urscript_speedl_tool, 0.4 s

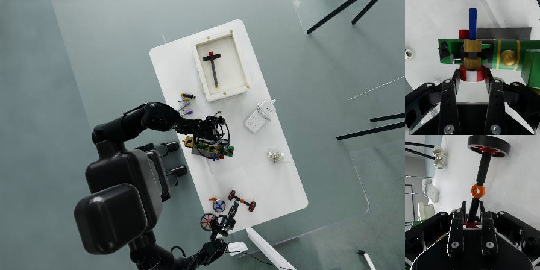R 199 1365 -322, 44 53 72, -12 83 -54, 25. L 75 1202 6, 21 96 -18, -95 25 21, 42. Camera 1414, 0 100 4, 100 0 0

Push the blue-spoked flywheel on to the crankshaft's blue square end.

speedl(in_tool([-0.022, 0.000, -0.047, -0.34, -0.33, -0.52]), a=5) # right
rq_move(140) # right
speedl(in_tool([0.000, 0.000, 0.000, 0.00, 0.00, 0.00]), a=5) # left
rq_move(255) # left
